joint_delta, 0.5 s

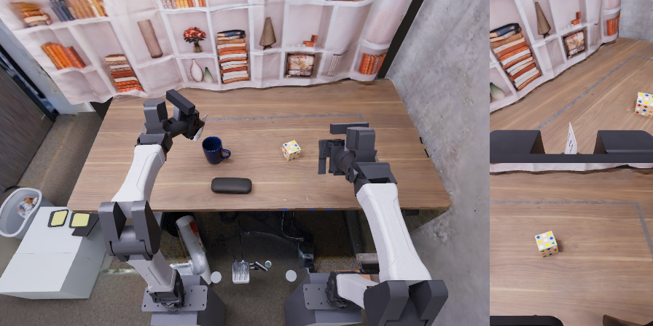R joints 0 72 72 -41 -1 -1, 338 -251 235, 75 1 -66, 2 -100 0, 74. L joints 1 101 88 -10 37 23, 510 174 256, 75 -59 -31, -65 -75 -14, 13. Camera -105 7 913, 56 2 -83, -1 -100 -3

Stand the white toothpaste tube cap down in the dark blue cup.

L478591483679511348497
